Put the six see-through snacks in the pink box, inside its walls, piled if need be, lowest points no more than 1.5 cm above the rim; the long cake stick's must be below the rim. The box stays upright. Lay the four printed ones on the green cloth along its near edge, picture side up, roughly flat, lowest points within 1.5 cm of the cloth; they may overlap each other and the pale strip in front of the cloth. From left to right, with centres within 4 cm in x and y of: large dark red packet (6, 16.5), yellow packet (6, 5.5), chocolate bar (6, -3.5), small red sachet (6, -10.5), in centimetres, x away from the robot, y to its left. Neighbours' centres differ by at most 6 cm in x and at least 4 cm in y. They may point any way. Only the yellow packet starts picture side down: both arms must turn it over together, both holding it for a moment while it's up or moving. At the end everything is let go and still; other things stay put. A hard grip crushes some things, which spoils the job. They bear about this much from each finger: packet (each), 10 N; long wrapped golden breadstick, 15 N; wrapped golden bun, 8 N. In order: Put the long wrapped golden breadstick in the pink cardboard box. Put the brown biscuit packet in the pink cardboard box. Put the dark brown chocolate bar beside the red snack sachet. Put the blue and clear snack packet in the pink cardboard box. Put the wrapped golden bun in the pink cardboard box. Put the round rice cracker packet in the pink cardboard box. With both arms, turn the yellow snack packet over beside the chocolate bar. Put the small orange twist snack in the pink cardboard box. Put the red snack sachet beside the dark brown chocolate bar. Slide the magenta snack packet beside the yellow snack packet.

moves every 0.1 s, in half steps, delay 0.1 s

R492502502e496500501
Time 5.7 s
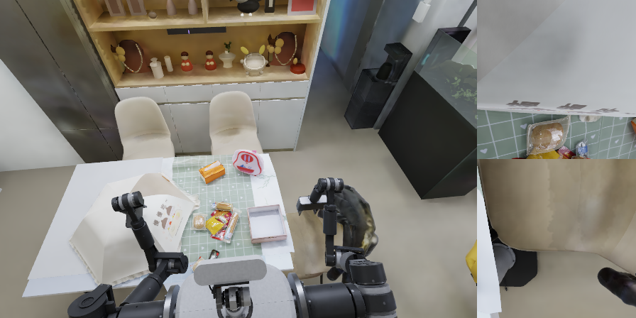C549 R583803409497600502599503510080e599784342 L371773392497595531493469595080e404776335

R466508504497504503500e482500503 L499496502
R434514511496508507500e465496508 L499496502
R403518516494510508500e450494513
R377520515492512509500e434488517
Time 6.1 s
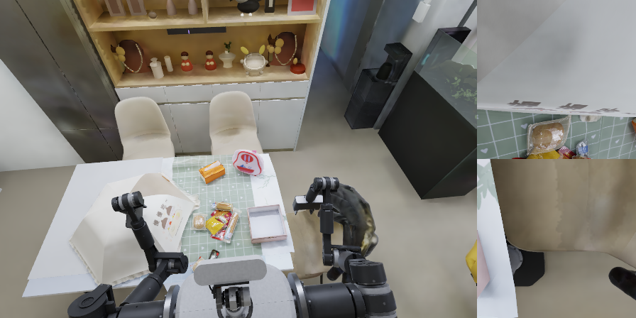C549 R576806410495600500600505505080e595784343 L371773392497595531493469595080e404776335

R354518513492514509500e425484520
R336514508492514507500e416478520
R323510501491514505500e409470522
R315504495492514502500e406466521
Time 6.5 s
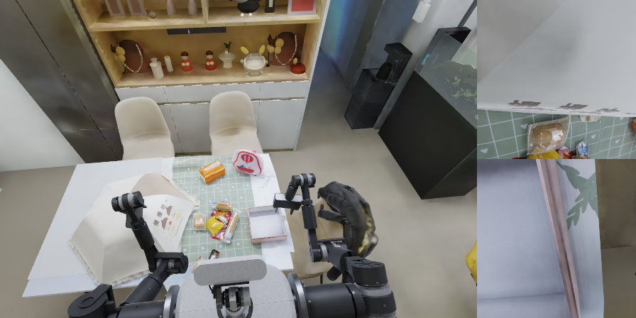C549 R548810413492600495599508491080e580780347 L371773392497595531493469595080e404776335

R314500485496514499500e405460517
R321494477497512497500e408458512
R331492470499510496500e412456511
R347488467503510495500e419456507
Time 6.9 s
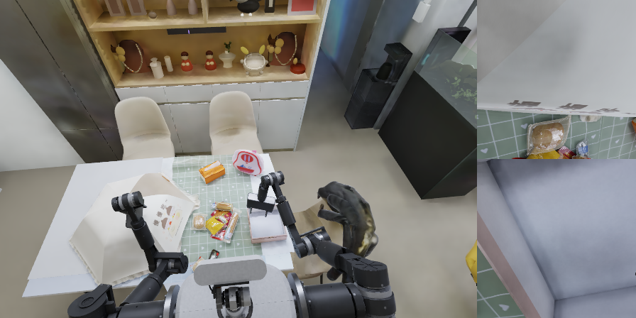C549 R513810411493600493598505478080e562772351 L371773392497595531493469595080e404776335

R365488464504510493500e428458502
R384488465507508494500e435460500
R408488469507506494500e449468498
R433492476505504496500e462476499
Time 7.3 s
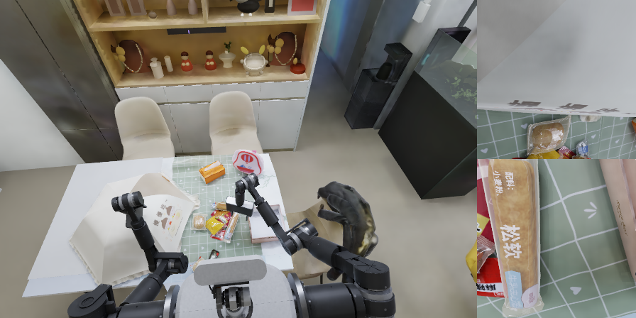C549 R489809406499600498595501470080e549764352 L371773392497595531493469595080e404776335

R458494483e477486498
R480498489e489494497
R490500493
R492500494
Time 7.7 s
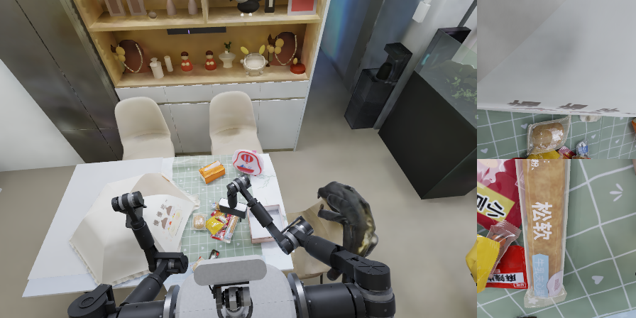C549 R482808404500600500595500469080e545761352 L371773392497595531493469595080e404776335

R492502494
R492502494
R494500493
R497500497
hold
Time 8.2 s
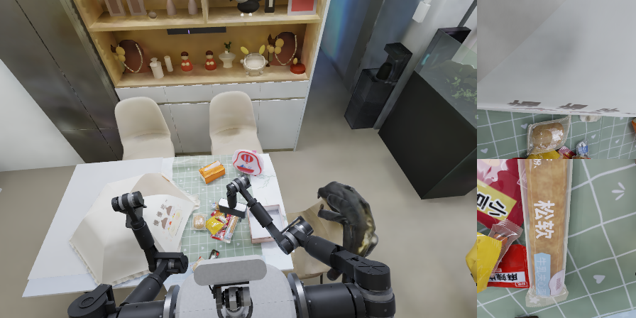C549 R482808404500600500595500469080e545761352 L371773392497595531493469595080e404776335

hold
R493532504500502500500e497500497
R487590512501504498500e496504493
R490604509e495506491
R498556499e498504494
R499512498
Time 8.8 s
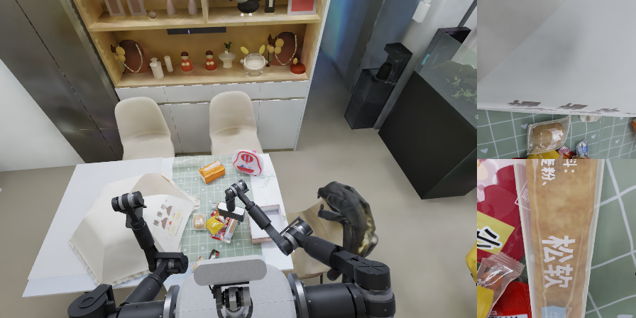C549 R480822406501600500594499467080e544761351 L371773392497595531493469595080e404776335

R500500500
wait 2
R500508500500500500495
R500516500498500501495
R500524500498500501495
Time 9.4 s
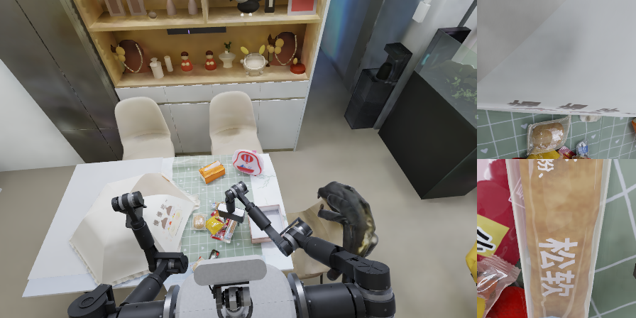C549 R480824406501600500594499467077e544762351 L371773392497595531493469595080e404776335

R500528500500500500495e514498511
R499528498500500500495e516498512
R507518502501498498495
R504506501500500500495
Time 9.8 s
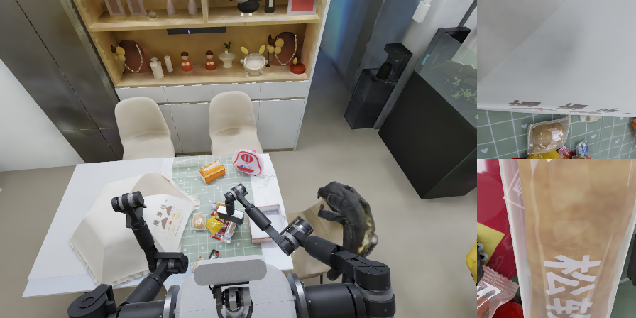C549 R478829405500600500595500468071e546762352 L371773392497595531493469595080e404776335

R500502500500500500495
R500502500500500500495
R500500500500500500495
R500500500500500500495
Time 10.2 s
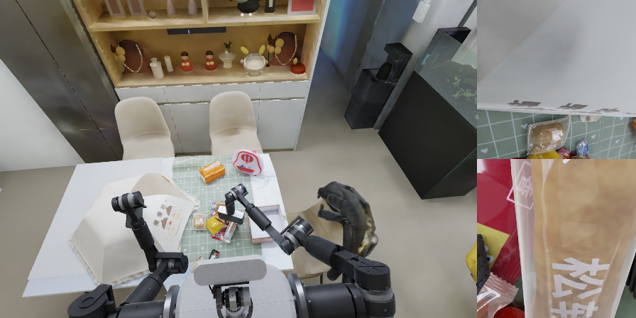C549 R479829405500600500595500468064e546762352 L371773392497595531493469595080e404776335

R500500500500500500495
R500500500500500500495
R500500500500500500495
R500500500500500500495
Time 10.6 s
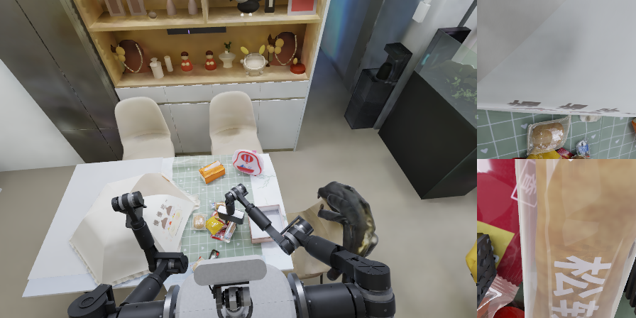C549 R479829405500600500595500468058e546762352 L371773392497595531493469595080e404776335

R500500500500500500495
R500500500500500500495
R500500500500500500495
R500500500500500500495
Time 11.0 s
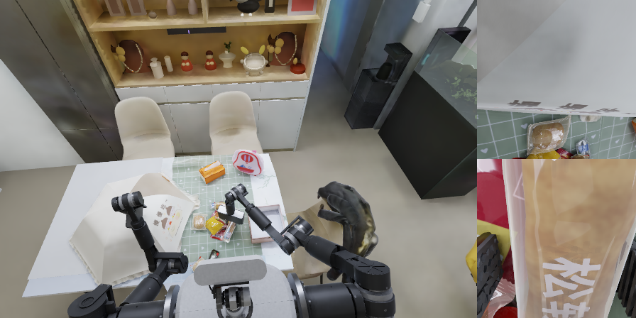C549 R479829405500600500595500468051e546762352 L371773392497595531493469595080e404776335

R500500500500500500495
R500500500500500500495
R500500500500500500495
R500500500500500500495
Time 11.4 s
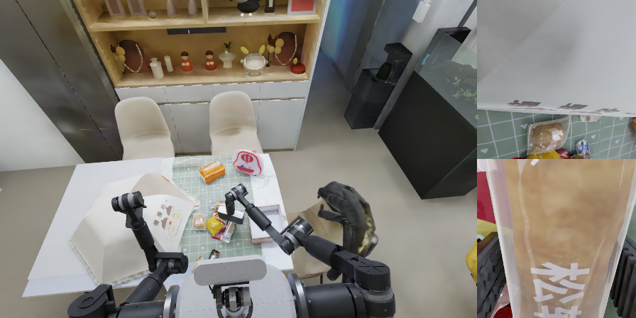C549 R479829405500600500595500468045e546762352 L371773392497595531493469595080e404776335

R500500500500500500495
R500500500500500500495
R500500500500500500495
R500500500500500500495
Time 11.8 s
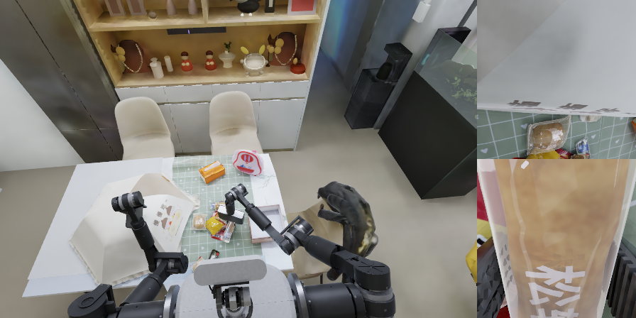C549 R479829405500600500595500468041e546762352 L371773392497595531493469595080e404776335

R500460500500500500508
R500420500
R509406504
R520410505e528482533
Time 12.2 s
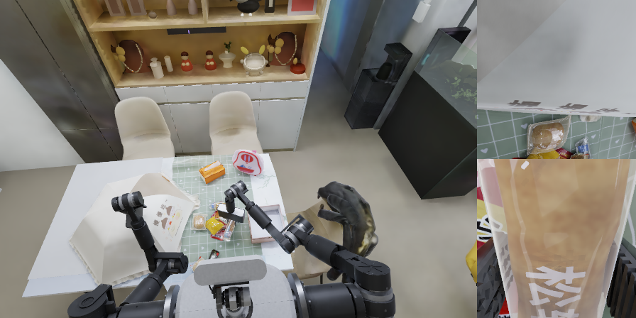C549 R480820404501600499595499468040e547760354 L371773392497595531493469595080e404776335

R539422505e546488537
R559428508
R539460505
R512490505
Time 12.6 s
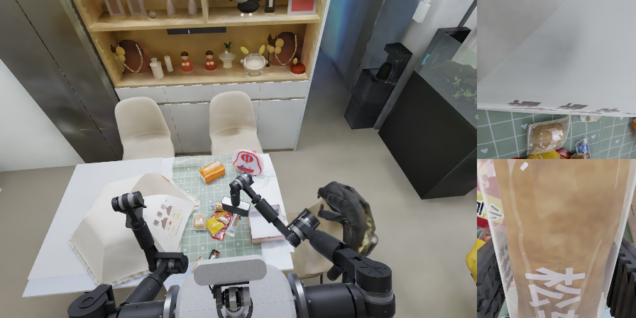C549 R487804405500600499595499468040e553759359 L371773392497595531493469595080e404776335

hold
hold
R502500501500498500500e505500503
R512502505502488499500e514500506
R524504512502476499500e530504510
